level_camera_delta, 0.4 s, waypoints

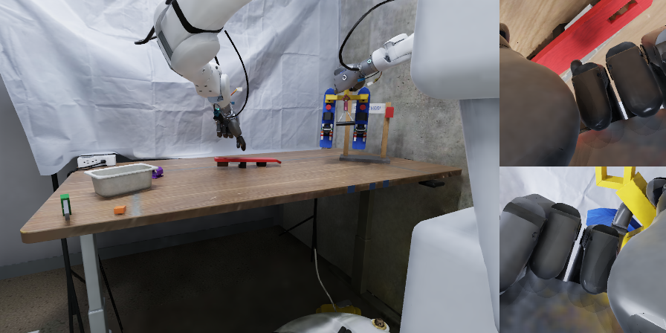R 408 -94 1163, 35 0 94, 94 -1 -35, 17, tips -66 -152 218, -66 -176 218, -31 -144 124, -10 -148 122, 4 -150 111. L -45 131 1018, 14 99 5, -30 0 95, 66, tips -61 124 229, -59 203 230, -23 143 133, -3 147 129, 11 154 117. Camera 228, 0 20 98, 100 0 0

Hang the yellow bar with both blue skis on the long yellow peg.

R530498527521501492483 L500500500500500500502t500501500i500500500m500500500
